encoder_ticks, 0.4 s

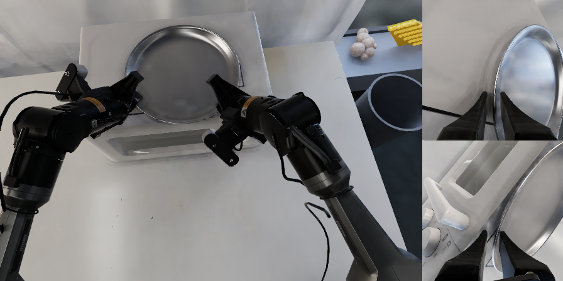R joints 21 106 -106 5 58 -112, 448 -85 272, 53 29 -79, 56 58 59, 15. L joints -14 110 -111 -7 56 -53, 487 105 271, 58 -32 -75, 38 -71 60, 16. Camera 197 -30 781, 34 -4 -94, -11 -99 0
2289,3250,837,2107,2710,775,15,1886,3302,783,1969,2680,1450,16

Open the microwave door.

2274,3181,882,2111,2687,784,16,1877,3234,814,1982,2691,1432,16
